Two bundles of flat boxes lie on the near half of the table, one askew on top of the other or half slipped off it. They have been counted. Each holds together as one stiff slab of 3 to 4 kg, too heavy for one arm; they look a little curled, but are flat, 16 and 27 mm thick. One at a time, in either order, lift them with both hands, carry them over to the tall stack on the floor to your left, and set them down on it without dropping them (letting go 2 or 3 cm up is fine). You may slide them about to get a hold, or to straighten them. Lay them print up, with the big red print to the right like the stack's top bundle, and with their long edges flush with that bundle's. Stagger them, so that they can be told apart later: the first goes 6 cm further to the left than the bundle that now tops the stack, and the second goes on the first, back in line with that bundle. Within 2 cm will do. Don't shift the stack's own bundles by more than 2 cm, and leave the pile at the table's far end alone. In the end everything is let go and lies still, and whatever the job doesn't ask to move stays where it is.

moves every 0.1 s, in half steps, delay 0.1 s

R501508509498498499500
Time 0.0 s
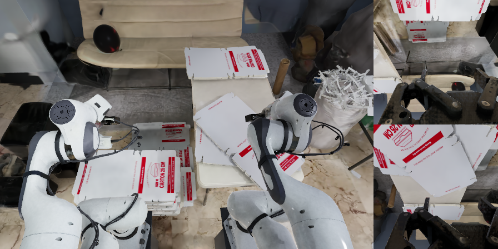C555 R579690389495588548400499492088e573648239 L414688381494586551400497494088e435648230

R503516520
R504530540496494500500
R506538552496490500500
R507544556493488502500
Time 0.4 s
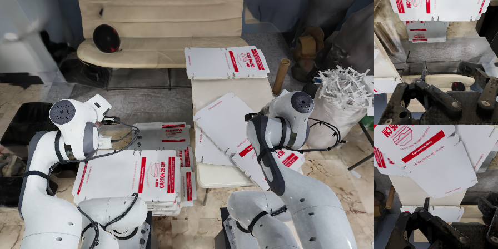C555 R580695394494589546401499489088e574642245 L414688381494586551400497494088e435648230

R507542556493490502500
R507540556495490502500
R506540558496490500500
R507544556494490500500
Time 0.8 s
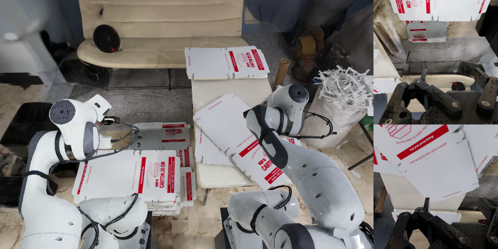C555 R582705405490591541402498481088e578631261 L414688381494586551400497494088e435648230

R505542555494490500500
R505540555495490502500
R507542556495490502500
R507542556495490502500
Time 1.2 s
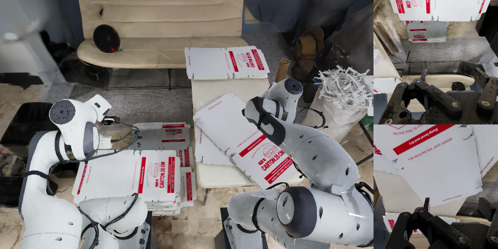C555 R583714416488593536403497474088e580624279 L414688381494586551400497494088e435648230

R506542558493490502500
R507542556493490502500
R506542558496490500500
R506544558496490500500
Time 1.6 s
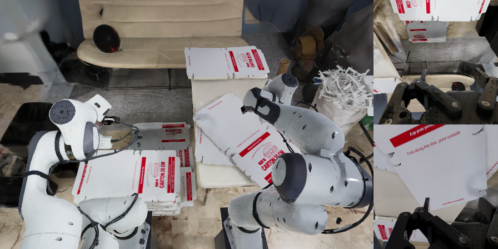C555 R584724427485594530406495468088e580621298 L414688381494586551400497494088e435648230

R507544556494490500500
R507542556493490502500
R507540556493490502500
R507542556495490502500
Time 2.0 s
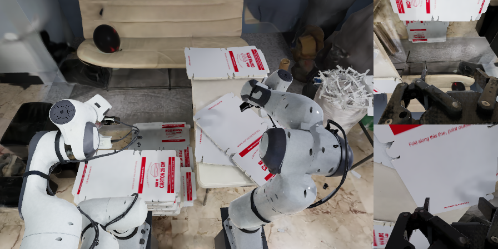C555 R586733439483595524408493461088e576622317 L414688381494586551400497494088e435648230

R507542556493490502500
R505544555493490502500
R507542556493490502500
R507542556495490502500
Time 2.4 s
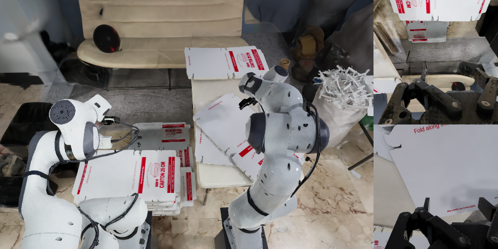C555 R587743450481596518411491455088e571628335 L414688381494586551400497494088e435648230

R507542556495490502500
R506542558494490500500
R504542557494490500500
R506542558493490502500
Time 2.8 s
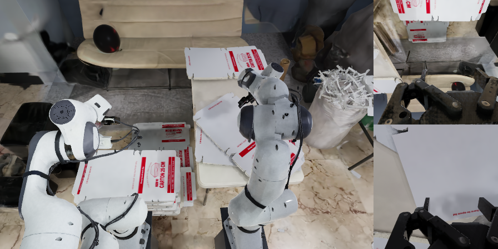C555 R589752461480597513415489449088e569638350 L414688381494586551400497494088e435648230

R507542556493490502500
R509542557493490502500
R504540553495492502500
R504534546495492502500
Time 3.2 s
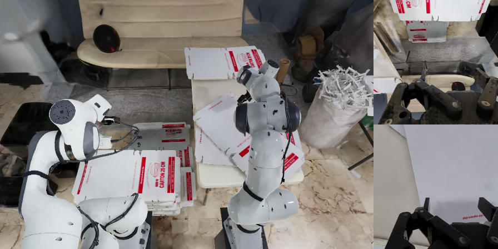C555 R590762472479598506419486443088e570650363 L414688381494586551400497494088e435648230

R505526538496494500500
R503520531496494500500
R502518524
R504514518497496501500
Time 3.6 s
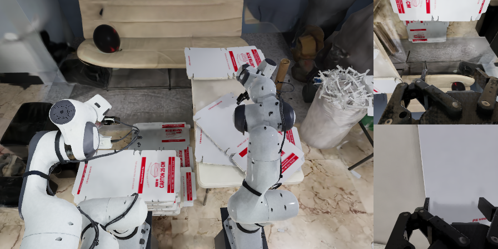C555 R591768479478598503421484440088e572660370 L414688381494586551400497494088e435648230

R502508511
R503506510
R502506511
R502510511498498499500
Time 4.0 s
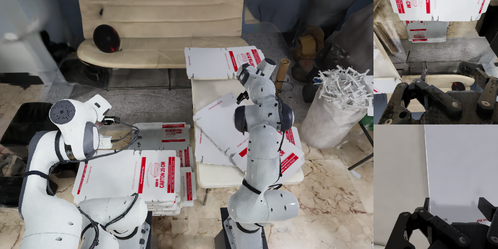C555 R591769482478598502422483439088e574664372 L414688381494586551400497494088e435648230

R502510511
R502510511497498501500
R501506509
R500502504
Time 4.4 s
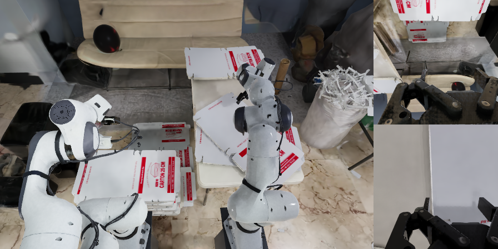C555 R591771484478597500423483438088e574668374 L414688381494586551400497494088e435648230

hold
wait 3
R501508498
R501520498
R503528499
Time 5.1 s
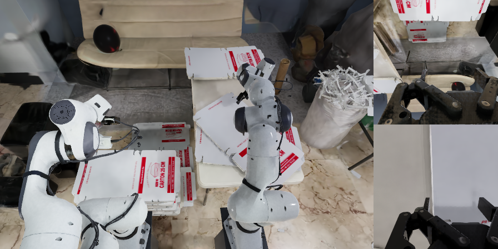C555 R591772484478597500423482438088e575669375 L414688381494586551400497494088e435648230

R504530501
R503524499
R503524499
R498514499
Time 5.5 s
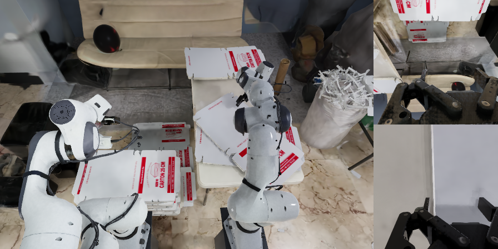C555 R592778483478598499423482439088e575671375 L414688381494586551400497494088e435648230

R494506498
R489498494
R486498491
R482502491
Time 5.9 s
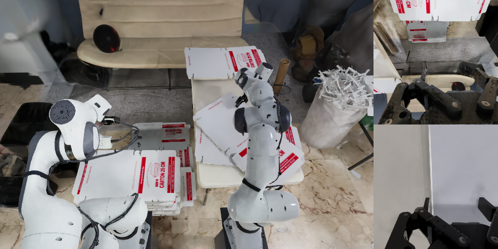C555 R591779482478597499423482439088e575670375 L414688381494586551400497494088e435648230

R480504490
R480504490
R474504488
R466504483497496501500
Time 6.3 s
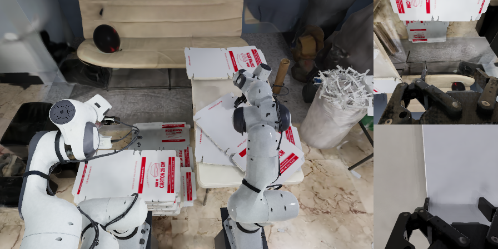C555 R589779482479598501423484438088e573668374 L414688381494586551400497494088e435648230

R458504480497494503500
R456506479497494503500
R461508479497496503500
R463510480497496503500
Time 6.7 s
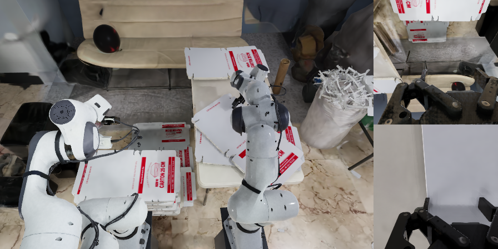C555 R585779480480598501425485436089e571666373 L414688381494586551400497494088e435648230

R459510478496494505500
R458508476496494505500
R458508476496496505500
R458504476497496503500
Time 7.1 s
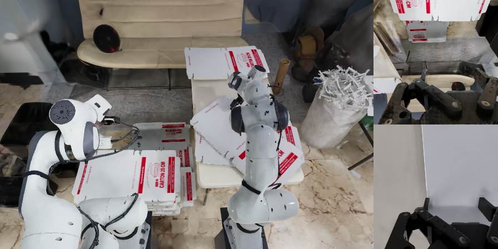C555 R581780478480598500426485434089e570665372 L414688381494586551400497494088e435648230

R460506476497494503500
R462506477497494503500
R462504477498494506500e490486492
R455502472496494505500
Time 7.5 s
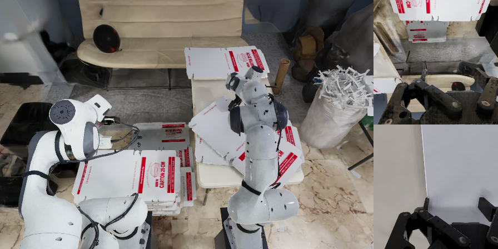C555 R578780476480598499428485432088e568663371 L414688381494586551400497494088e435648230

R457506473497496503500
R466508477497496503500
R466510477497496503500
R463506473496494505500
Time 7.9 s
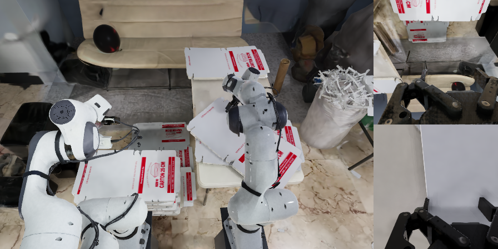C555 R573781474480598499430485430088e566661370 L414688381494586551400497494088e435648230

R454504470496492505500e489484489
R448506468497494503500
R457504471497496503500e486486491
R453504467496494505500
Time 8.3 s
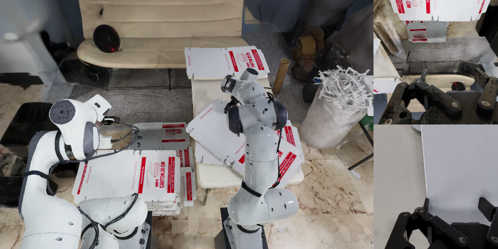C555 R570781472480598498433485427089e565659369 L414688381494586551400497494088e435648230

R460502470497494503500
R470500478497496503500
R469500475497496503500
R467504475497494503500
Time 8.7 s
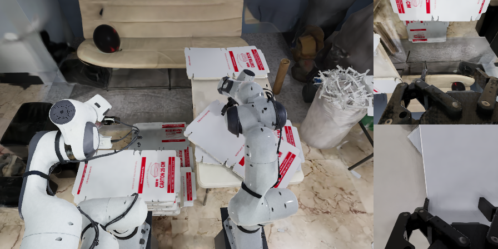C555 R565781468479598497435484425089e564657367 L414688381494586551400497494088e435648230

R467504475497494503500
R467506475
R465506474497496503500
R462508471497494503500
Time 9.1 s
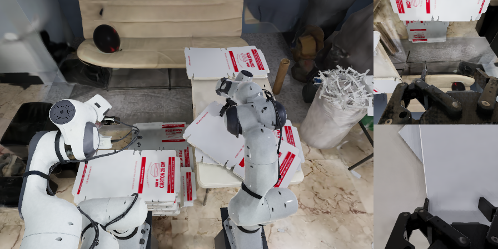C555 R562781466479598497438484423089e562655366 L414688381494586551400497494088e435648230

R462512471497494503500
R462514471497496503500
R463512469497496503500
R460510466495494502500e491490490
